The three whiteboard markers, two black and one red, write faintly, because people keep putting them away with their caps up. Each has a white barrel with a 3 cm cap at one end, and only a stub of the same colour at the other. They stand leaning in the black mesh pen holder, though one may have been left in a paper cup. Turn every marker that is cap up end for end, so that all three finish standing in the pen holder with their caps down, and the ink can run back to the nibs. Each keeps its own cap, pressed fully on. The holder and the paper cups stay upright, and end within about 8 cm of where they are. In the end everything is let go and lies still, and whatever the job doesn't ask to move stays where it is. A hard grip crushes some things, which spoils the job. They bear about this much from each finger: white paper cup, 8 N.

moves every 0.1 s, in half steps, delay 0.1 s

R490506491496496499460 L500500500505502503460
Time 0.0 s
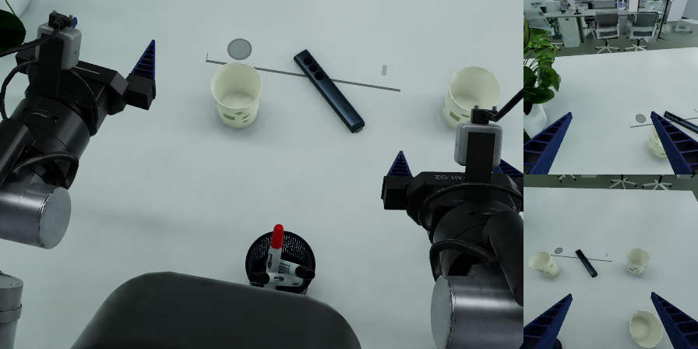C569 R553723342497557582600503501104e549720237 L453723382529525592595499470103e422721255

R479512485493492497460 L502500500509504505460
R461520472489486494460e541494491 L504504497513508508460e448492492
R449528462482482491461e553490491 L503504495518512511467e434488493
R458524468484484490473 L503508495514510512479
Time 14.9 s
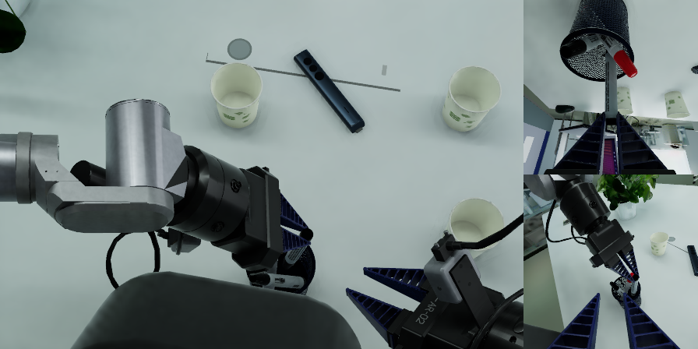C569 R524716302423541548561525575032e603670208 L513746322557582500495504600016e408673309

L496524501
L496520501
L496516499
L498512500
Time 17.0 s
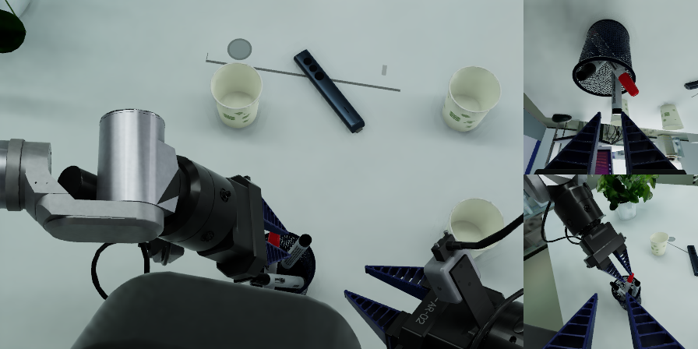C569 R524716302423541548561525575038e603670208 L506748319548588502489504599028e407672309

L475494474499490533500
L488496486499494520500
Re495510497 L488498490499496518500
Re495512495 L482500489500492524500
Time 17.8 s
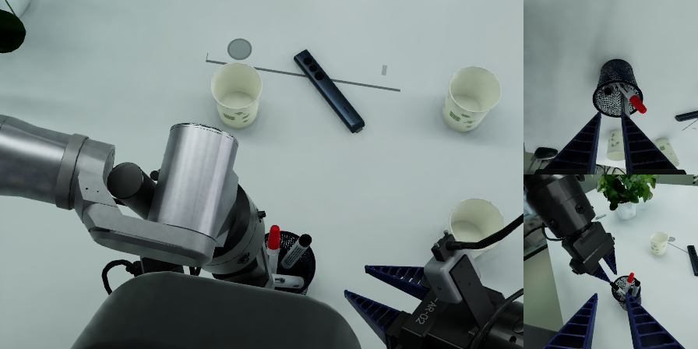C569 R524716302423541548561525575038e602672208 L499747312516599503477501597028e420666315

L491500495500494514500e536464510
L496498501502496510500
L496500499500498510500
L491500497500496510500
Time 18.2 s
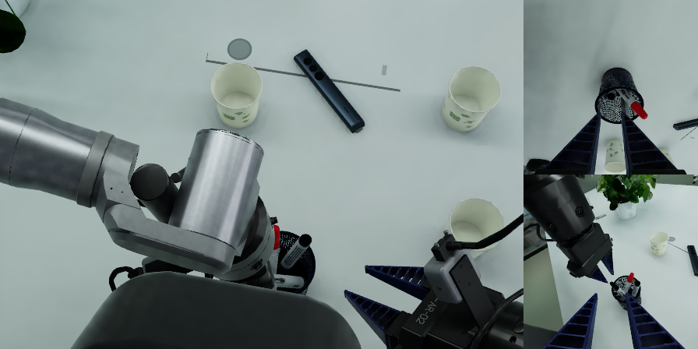C569 R524716302423541548561525575038e602672208 L498747311507600503474499597028e426661316

L496500499501496506500e517480503
Le511480502
L501498504
hold
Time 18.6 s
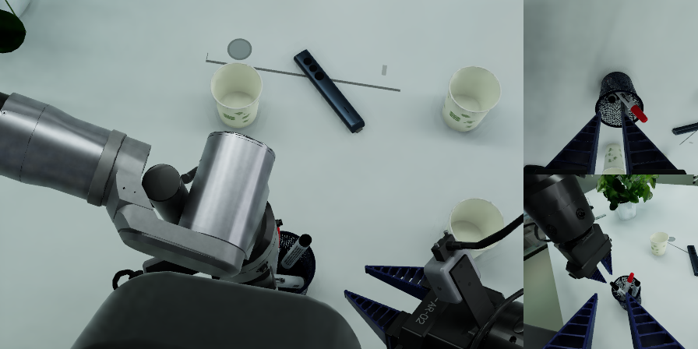C569 R524716302423541548561525575038e602672208 L497747310504600503473498596028e429659316

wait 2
L502512502
L502526502
L502544502
L502554502e516518497
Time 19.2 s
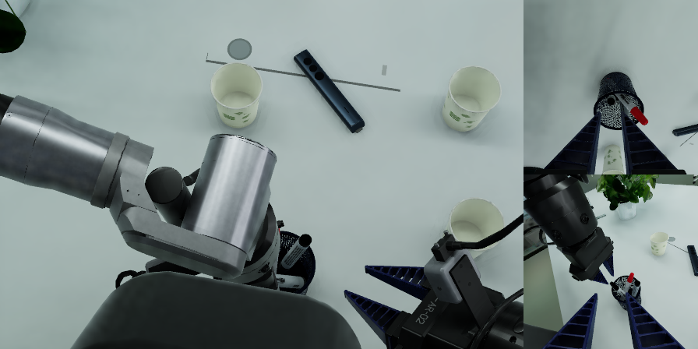C569 R524716302423541548561525575038e602672208 L497750311504600503473498596028e430660316

L500542500e516510499
L498524502
L503508504502500502479
L500504500500500502479
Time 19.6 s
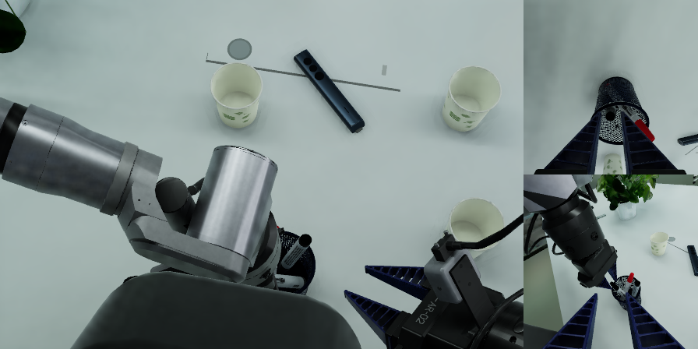C569 R524716302423541548561525575038e602672208 L498757311503600503472498596023e432662316

L498502500500500500489
L498500500500500500493
L498500500500500500493
L500502498500500500493
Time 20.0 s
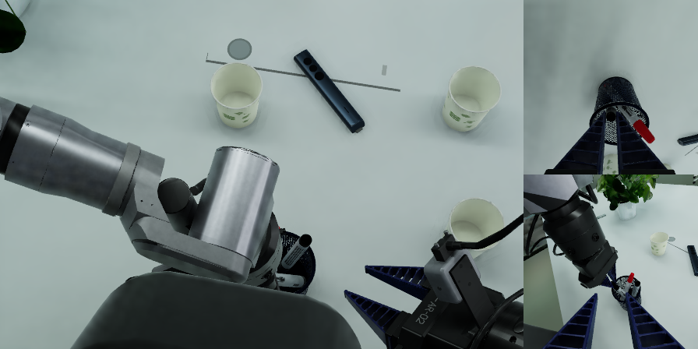C569 R524716302423541548561525575038e602672208 L498757311503600503472498596015e432662316

L498492498
L493482497
L483458495
L476438492
L481448495
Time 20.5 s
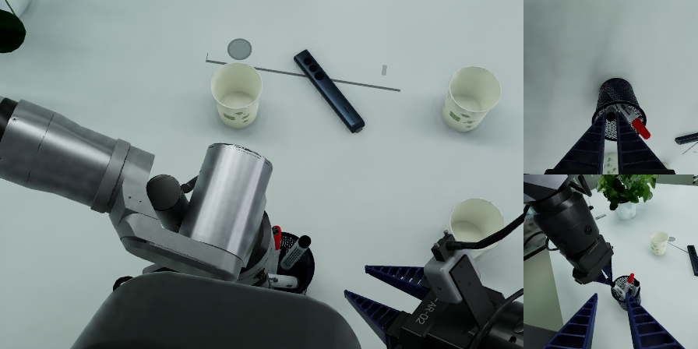C569 R524716302423541548561525575038e602672208 L495752310503600503472498596015e429659316

L481450495
L472442490e471446499
L470432491e469436495
L481456495
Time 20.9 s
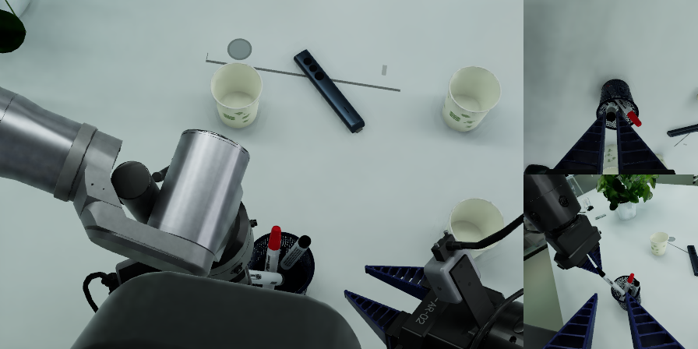C569 R524716302423541548561525575038e602672208 L489741308503600503472498596015e423651316

L481456495
L472442492500502498490
L473436494501502496490
L480450501498500486490e440460478
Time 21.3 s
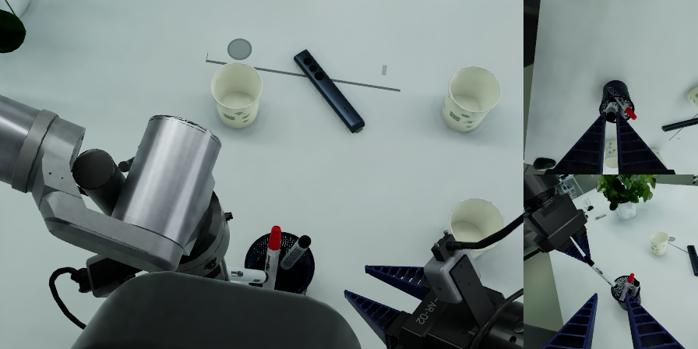C569 R524716302423541548561525575038e602672208 L484731307504600502472499596015e415643314

L487460506496500476490e422474470
L495480517493498469490
Re495510497 L505496517490498463490
Re495510497 L506504521490496463490
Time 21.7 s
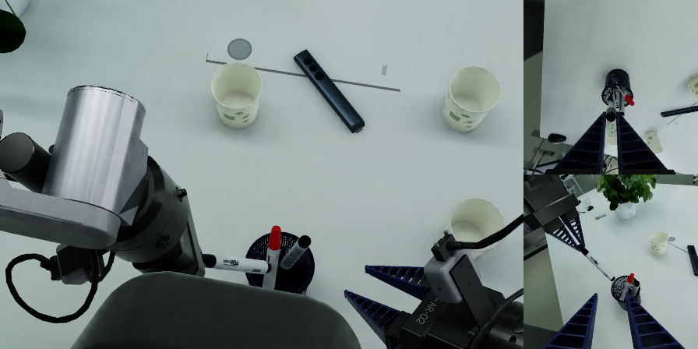C569 R524716302423541548561525575038e602672208 L482724309522598499474507596015e401640308

L506502523490496463490
R499500504 L506502525490496461490
R499500508 L505502528490494461490
R494500527493496505500 L505502528490494461490
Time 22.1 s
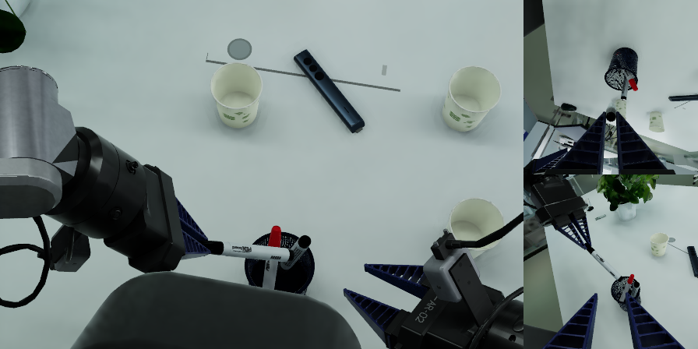C569 R524715302423541548560525576038e602674209 L484725312548587492477522595015e387645300

R491500546489492510500 L505502530490496463490
R492500562486488514500 L503504532490494463490
R489500569483488517500 L503504532490494463490
R494500548489494510500 L500504522492494479490
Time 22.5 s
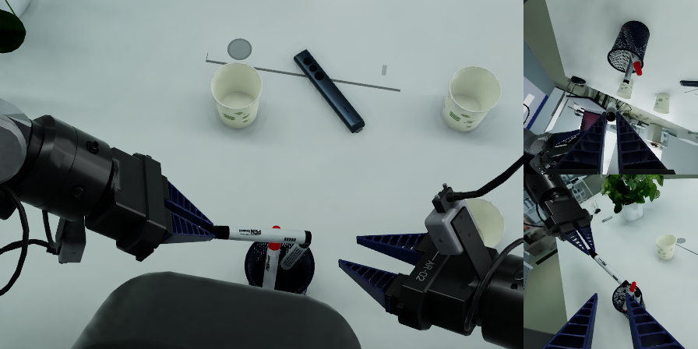C569 R522715312416538540553536577038e603679222 L485725317570570486484534593015e380654295

R494500535487492510500 L499504520492496479490
R490500536482488515500 L505498519493498467490
R495500531489492510500 L499506518492496479490
R494502525490492512500e478528548 L499504518492496479490e501568480
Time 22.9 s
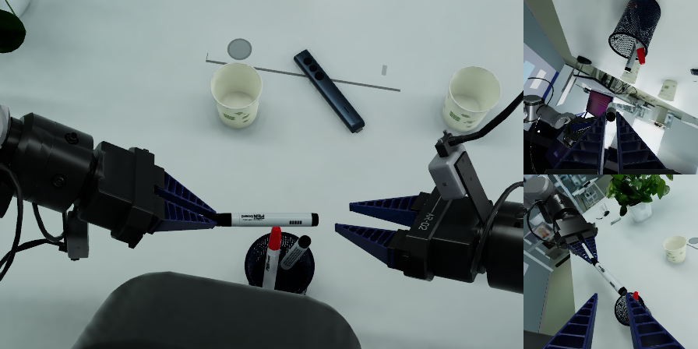C569 R521714320411534531545547576038e600684237 L486725320582555484490542590015e379665292

R492502524485488517500 L505496519493498469490e510594472
R495500521489492510500 L499502516492496477490
R497502519489492508500 L499500520492496479490
R492502515486490512500 L501498518493498473490
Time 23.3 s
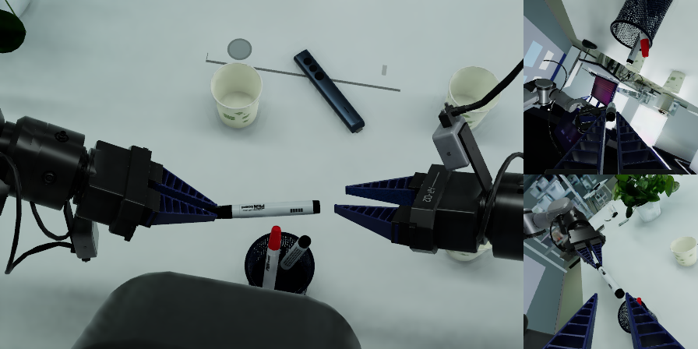C569 R520714324407528523536556574038e597688246 L487725323590539482497547588015e381679287

R494502515488492512500 L499502516494496477490e538596459
R496502511489492510500 L497500521495494481490
R495502509489492508500 L499496518495496481490
R494502511491492508500 L498500514495496483490
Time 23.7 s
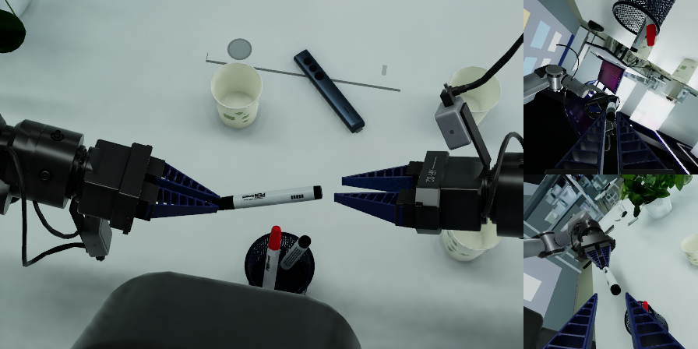C569 R520714327404523516527565571038e593689254 L487725325595523481504551586015e388695281

R493502509491492508500 L498498514495496483490
R495504505493496505500 L498500511496498490490
R497504505495496505500 L498500511497498492490
R494502503493494505500 L500500510498498488490
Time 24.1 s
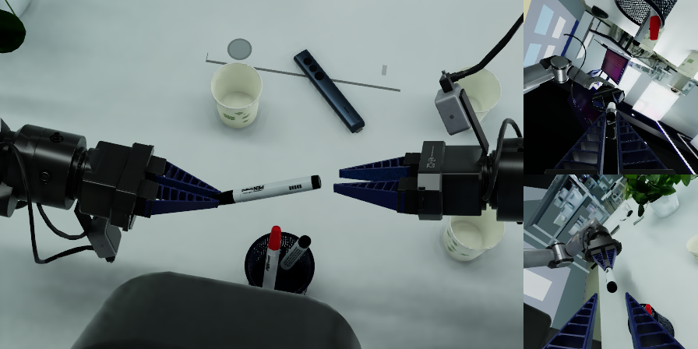C569 R520713330403519512522569569038e590690260 L487725326597514482508553585015e396704278

R494502503494496503500 L501498508498498490490
R496502499 L497498507
R495504495 L497500505
R495504495
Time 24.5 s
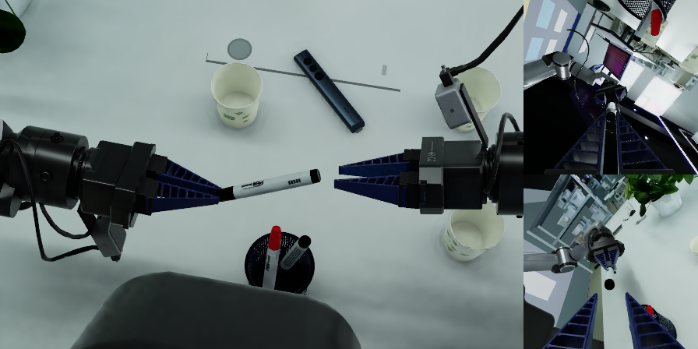C569 R520713331402518510520571568038e588689262 L488725327598509482511553584015e401708278

R495502495
R495502495
R497502496
R498502498
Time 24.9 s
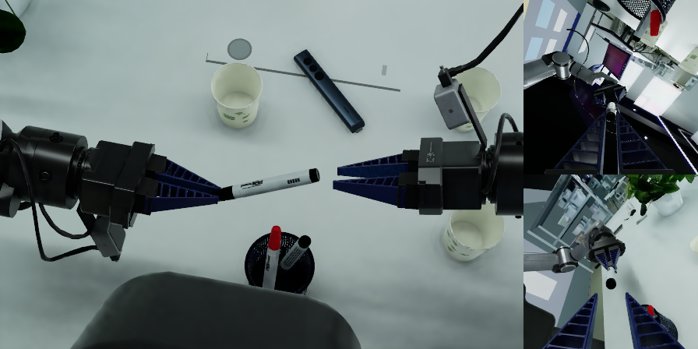C569 R519713330402517510519571568038e588690262 L488725327598509482510553584015e401708278

hold
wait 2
R490502502
R480504503
R468504505
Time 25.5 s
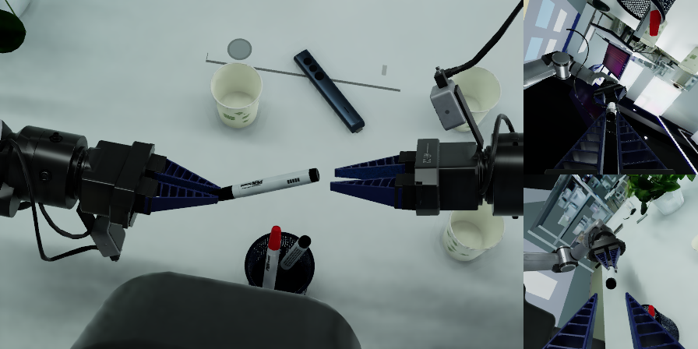C569 R518714330402518509519571567038e588690262 L487725328598509482510553584015e401708278

R461504506
R468502503
R482500501
R494500501502500500470
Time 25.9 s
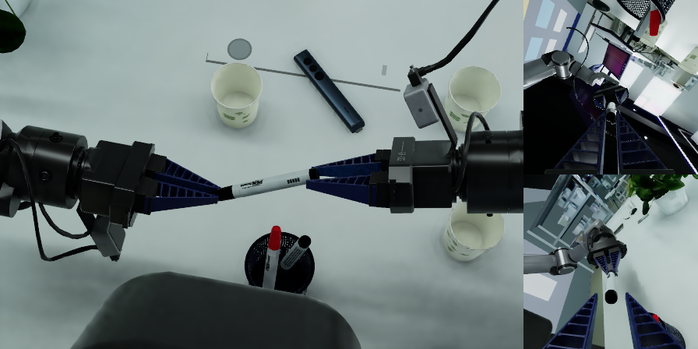C569 R512715331402518509519571567038e586692263 L487725328598509482510553584015e401708278

R496500501500500500470
R498500500500500502482
R498500502500500502493
R500498500500500500493
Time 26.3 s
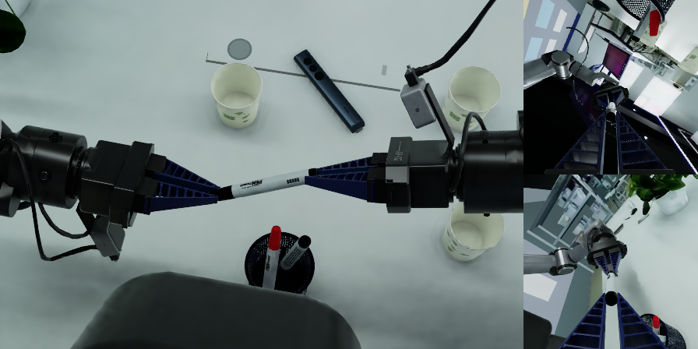C569 R511715331402517509519571567016e586692263 L487725328598509482510553584015e401708278

R500498500502500500493
L500498500500500500518
L500500500500500500518
L500500500500500500514
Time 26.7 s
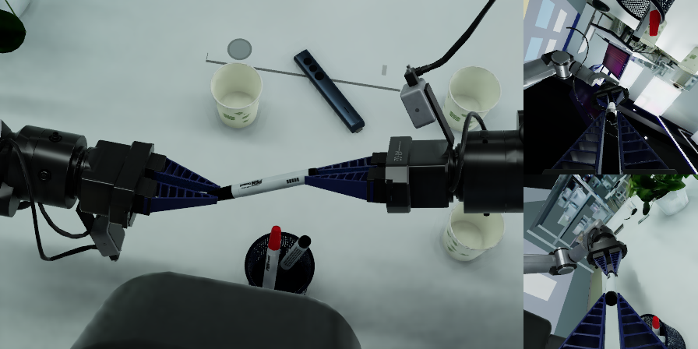C569 R511715331402517509519571568016e586692263 L487725328598509482510553584024e401708278

hold
hold
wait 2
R500500498 L494498501
R499500496500500498490 L486498502
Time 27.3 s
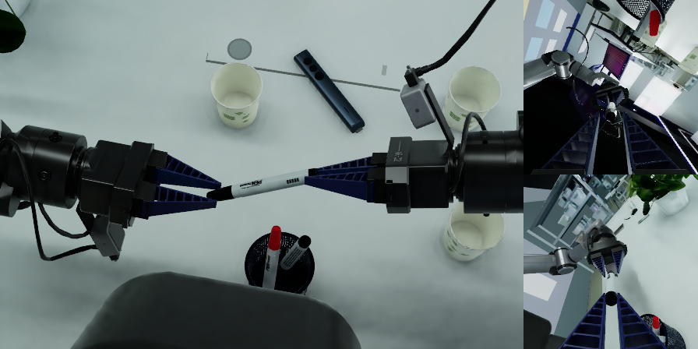C569 R511715331402517509519571568016e586692263 L487725328598509482510553584031e401708278

R503502483504500487490 L472498505
R507504470507500479490 L463498506
R507504456509498470490 L461498508
R508504452511496466490 L463500506
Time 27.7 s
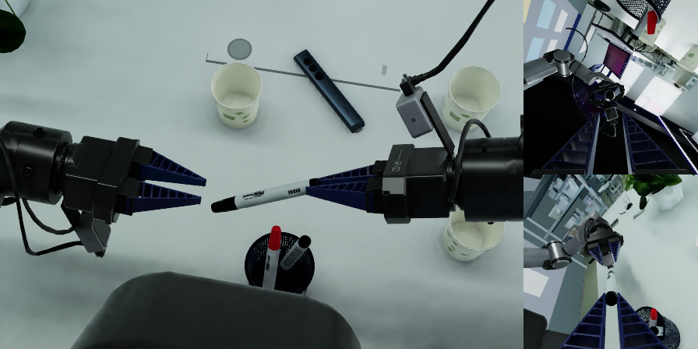C569 R512716327404527510526566570015e590689259 L482724328598509482511553584031e400707278

R506504452512496464490e537466468 L471500507
R505506457512496464490e532466472 L478500504
R504500463514496463490 L488500502
R505500469514496463490 L494502499
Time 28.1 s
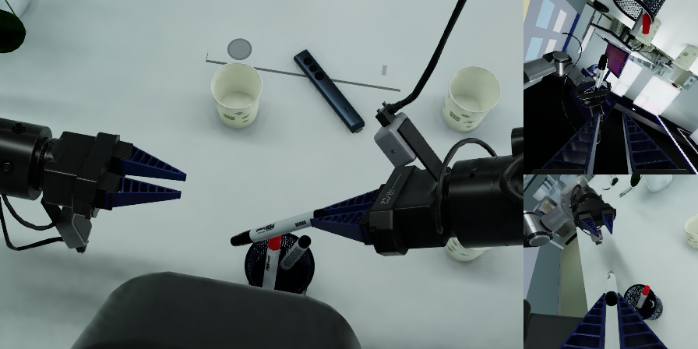C569 R514717319414550512541552575015e598682253 L477723330598509483510553584031e399706278

R501502471512496464490 L498502498
R502504473512496464490 L498504498
R502502475512494464490 L500504498
R502502477512494464490
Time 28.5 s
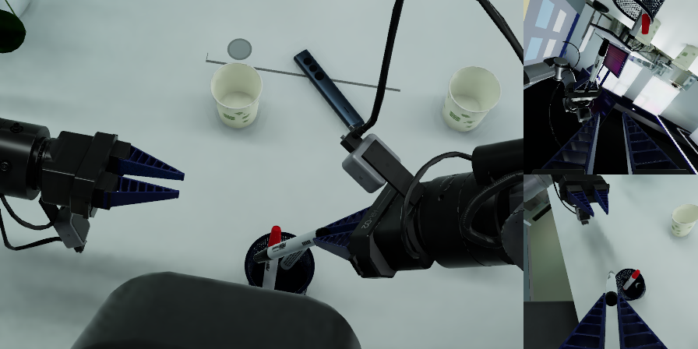C569 R515717314430570516551533580015e601673254 L477723330598510483509553584031e399706278

R503502479512496464490
R503502481511496468490
R504500485508496476490
R502502488507498481490
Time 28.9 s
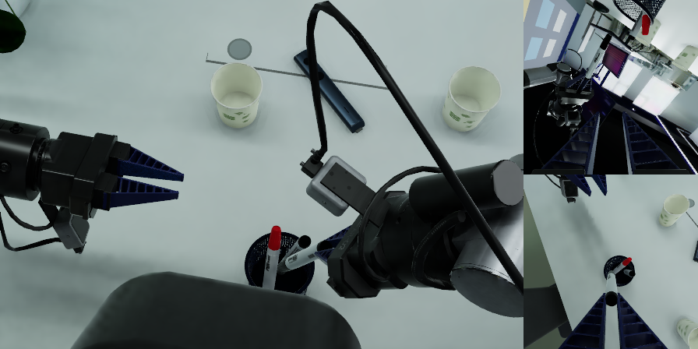C569 R516718310448583521555514582016e601667259 L476724330598510483509553584031e399706278

R502502488507498479490e485500531
R502502486507496479490
R500500490505498483490
R501502492504498485490
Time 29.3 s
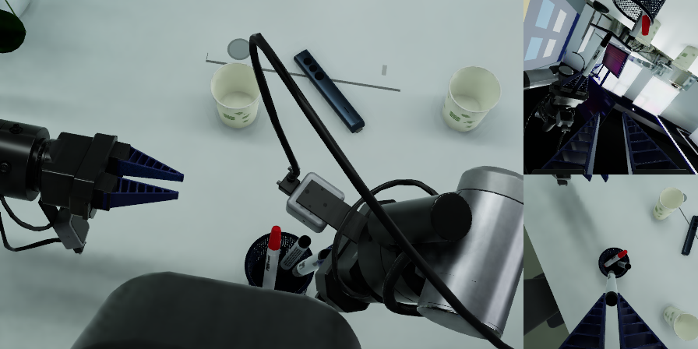C569 R516718308460588524555502583016e598666265 L476724330598510483509553584031e399706278

R499500496503498491490
hold
hold
hold
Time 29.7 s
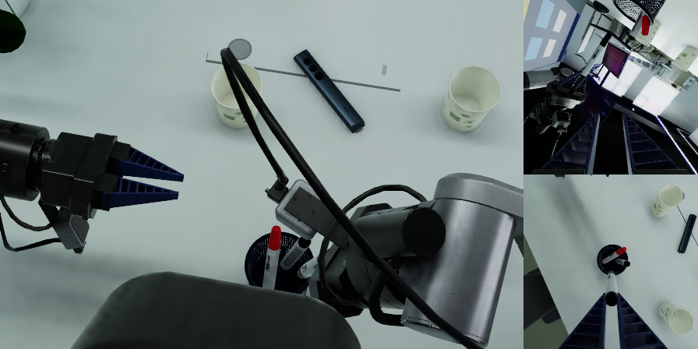C569 R516718307464590525555498584016e596666268 L476724330598510483509553584031e399706278

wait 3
R500512502 L500500500500500500500
R497524505
R492548503496500503490
R489566508
R494550503
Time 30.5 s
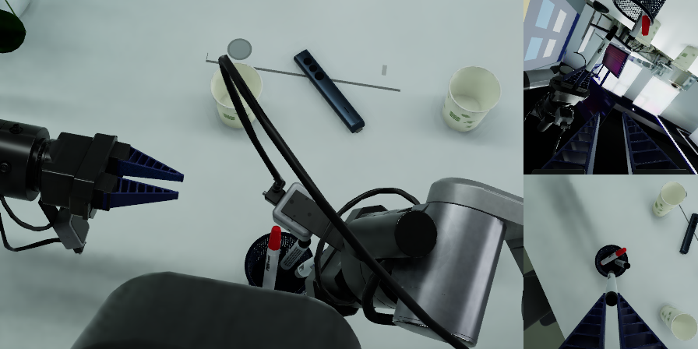C569 R515725309464590525555498584016e595669267 L476724330598510483509553584031e399706278

R492548501
R491560508
R492562501
R492558503
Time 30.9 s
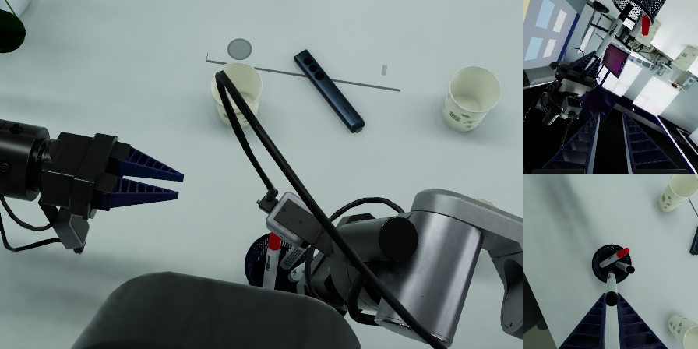C569 R513736310464590525555499584016e594676266 L476724330598510483509553584031e399706278

R493554505
R496540501e490532489
R496532501e492528489
R497530505
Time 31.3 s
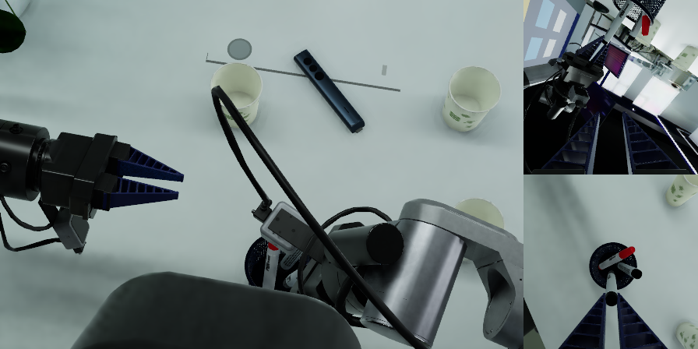C569 R512745311464590524554499584016e592682265 L476724330598510483509553584031e399706278

R496526503
R498522500
R498520502
R498518502
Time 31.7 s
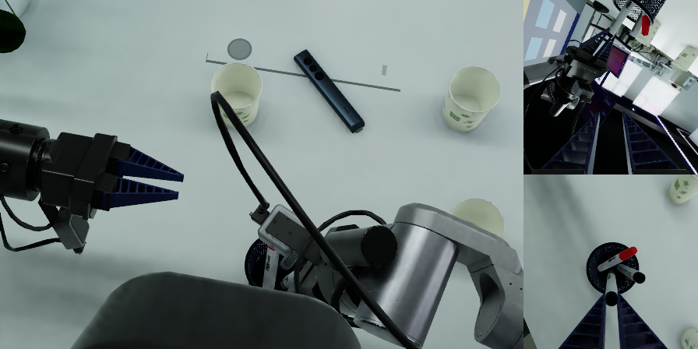C569 R511749311464590525555499584016e590685264 L476724330598510483509553584031e399706278

R498514500
R498512500
R498512500
R498512502
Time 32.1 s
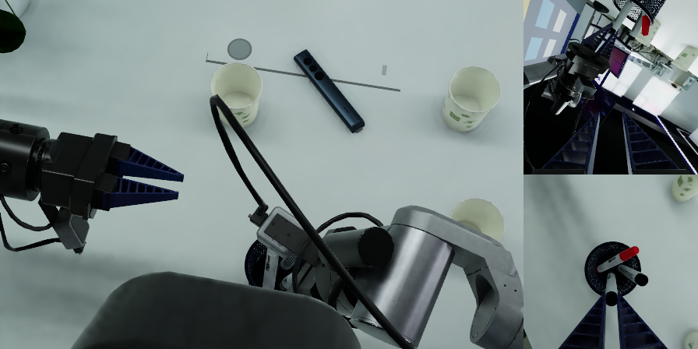C569 R511752312464590525555499584016e590686264 L476724330598510483509553584031e399706278

R500512500
R500508500498500502514
R500504500498498502514
R502502502500500500511
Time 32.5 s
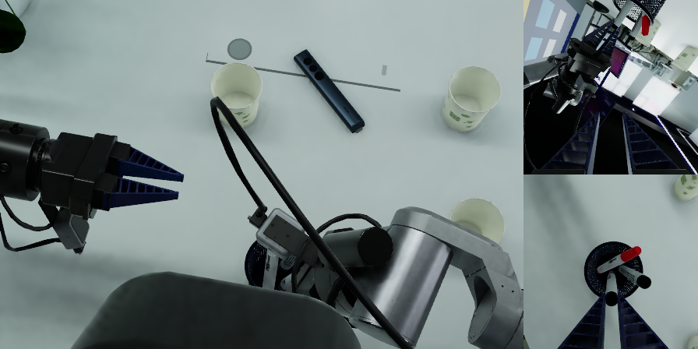C569 R511754312463590524554500584022e589687264 L476724330598510483509553584031e399706278

hold
hold
hold
hold
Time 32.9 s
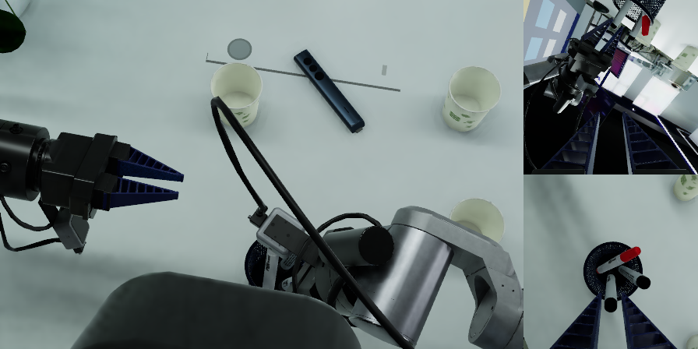C569 R511754312463590524554500584028e589687264 L476724330598510483509553584031e398706277

R504490497 L498498490496496499507
R506480497 L495498481491494497507
R503460504498504498505 L491494469483488495500
R501446508496510499505 L490492461476482492500
R493442521493520497500 L491494457472478492500
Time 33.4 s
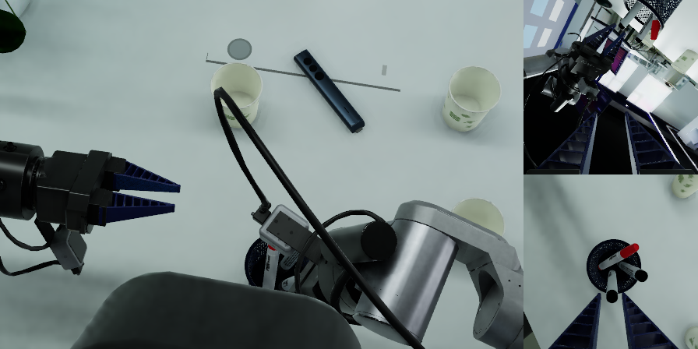C569 R512749311464591523557502582030e589685266 L475724325599506489506561579038e396708269

R488450528487526496500 L491492459470478491500e471502408
R480464540485530496500 L493490467476480492500e475496423
R481478544485534494500 L493498471479484495500
R482490539483534495500 L497494482487490496500
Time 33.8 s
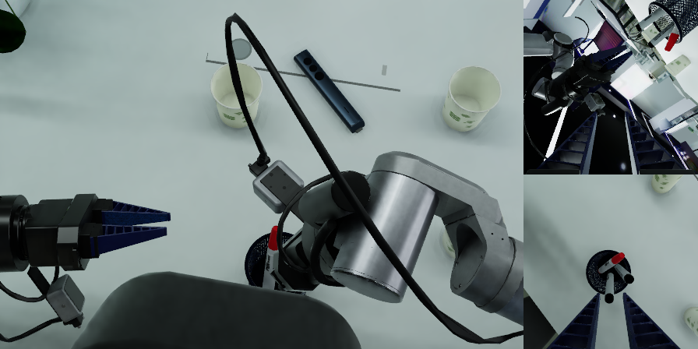C569 R510740316472594520572507569032e583682275 L474723317600500503498575566038e391709252

R484496537483532495500 L497494492493496497500
R488506528483534495500 L498494500
R489510522483534495500
R492516515483534493500
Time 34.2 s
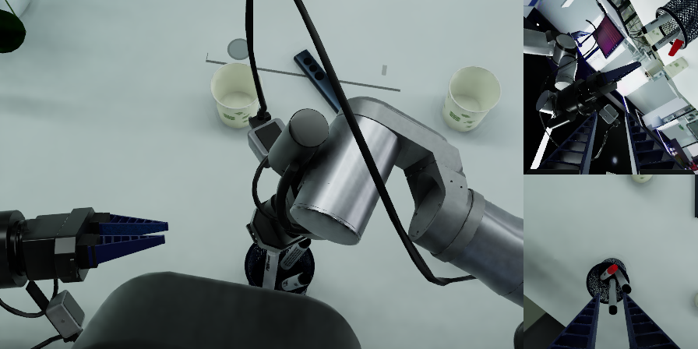C569 R507740323479597514587512548032e573681284 L473723315600498506498578562038e390709247

R494518513483534493500e470480527
R495518509483532495500e476476524
R498516512485526494500
R497512507489520496500
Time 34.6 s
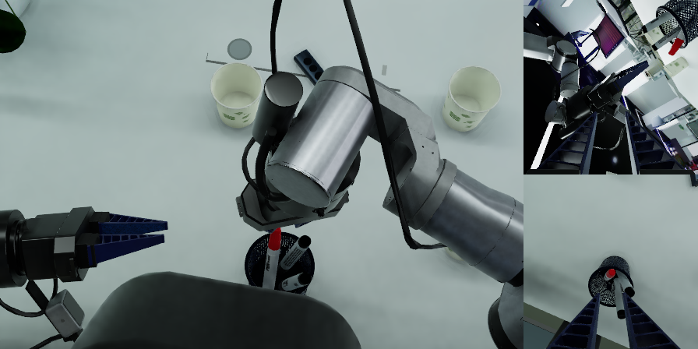C569 R505744325485599506596513524032e566679288 L473722316600498506498578562038e390709247

R499510504491518497500
R497510505491518497500
R497510507489520496500e482480515
R497506505493512497500e490476514
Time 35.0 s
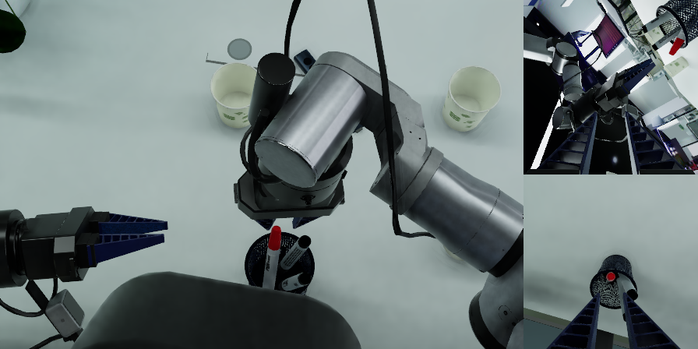C569 R505746326488599500599512510032e562679290 L473722316600498506498578562038e390709247

R501506508495508497500
R501506504494510499500
R498504502496508499500
hold
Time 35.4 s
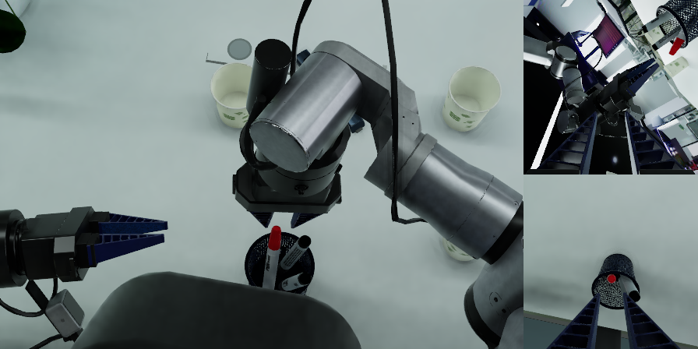C569 R505747327489599497599511502032e560676292 L473722316600498506498578562038e390709247

hold
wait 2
R500512500
R498524498
R495542497
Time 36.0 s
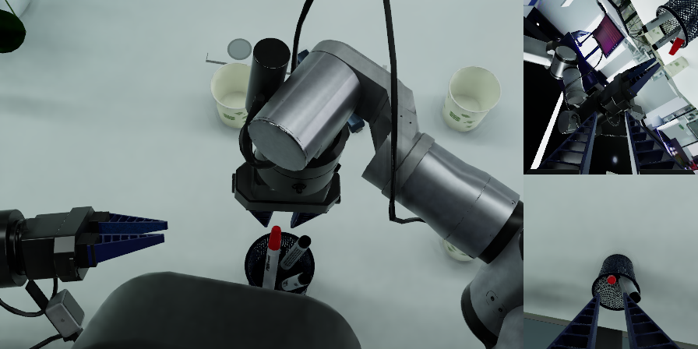C569 R504748327489599496599511501032e560677292 L473722316600498506498578562038e390709247

R495552497
R497540496
R499524496
R498510500500500502475
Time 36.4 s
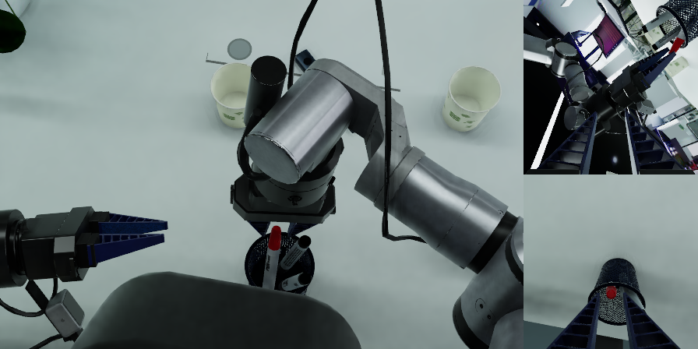C569 R504756326490599496599511501032e558680291 L473722316600498506498578562038e390709247

R500506498500500502475
R500502500500500502486
R500502500500500500493
R500502500500500500493
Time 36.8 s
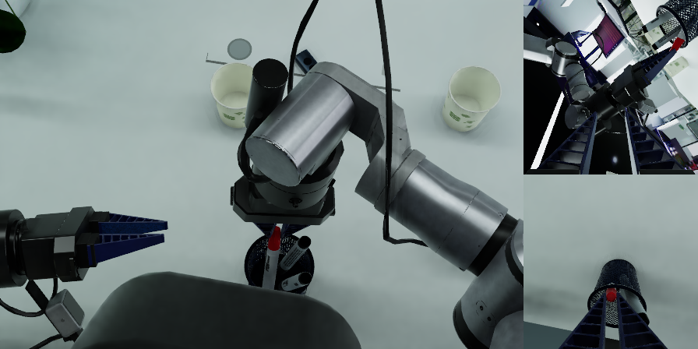C569 R504757326489599496599511501015e558680291 L473722316600498506498578562038e390709247

R500502500500500500493
R501492504
R501482506
R503458520
R505438532
R505448530
R505450528
